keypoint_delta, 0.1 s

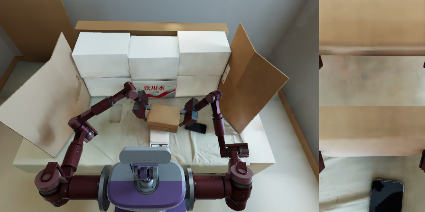R 175 1106 643, -44 90 7, 16 0 99, 92. L -54 1112 681, 35 94 -6, -16 -1 -99, 92. Camera 1245, 2 83 56, 100 -3 0

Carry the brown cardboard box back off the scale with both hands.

R504502515498497493497499503 L504502508505498504499499496
